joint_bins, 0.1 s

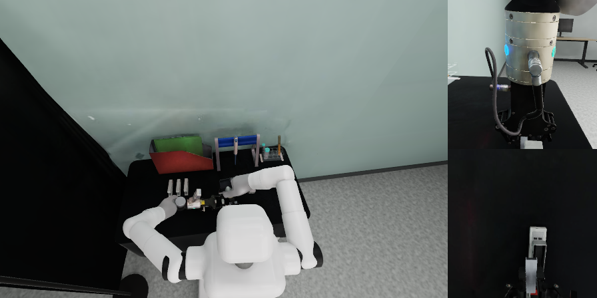R joints 100 0 -130 -80 -113 -54 -32, 386 -20 51, 1 -14 -99, -100 -6 0, 12. L joints -60 47 108 -74 -67 -38 -42, 378 50 88, 7 -98 -18, -100 -7 0, 32. Camera -119 52 1247, 62 -3 -79, -7 -100 -2

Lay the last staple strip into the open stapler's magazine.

130 130 131 123 132 123 132 27 128 128 128 128 128 128 128 117
